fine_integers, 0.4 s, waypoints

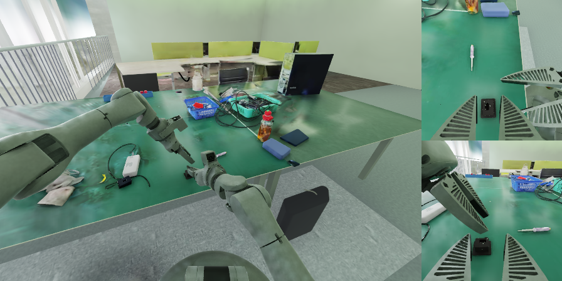R 474 89 90, 81 40 -42, 44 -90 0, 69. L 507 122 110, 23 -48 -85, -90 -44 1, 47. Base. Camera -117 25 608, 84 0 -54, 0 -100 1
47442,8855,9027,-23960,-5573,-15219,6859,50708,12207,11020,23458,-14646,6643,4660,0,0,0

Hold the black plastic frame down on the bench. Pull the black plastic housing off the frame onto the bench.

48182,11052,5587,-23960,-5573,-15219,6843,50786,12253,6930,23779,-14754,6382,4626,-2,-1,1
